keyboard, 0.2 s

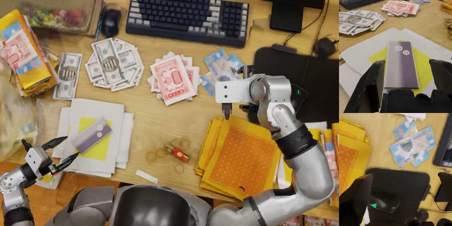R 177 741 215, -12 95 28, -6 -29 95, 75. L -276 866 86, 74 34 57, 62 -2 -79, 51. Camera 944, 0 98 20, 100 0 0

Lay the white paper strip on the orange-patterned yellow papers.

L> f1 x1
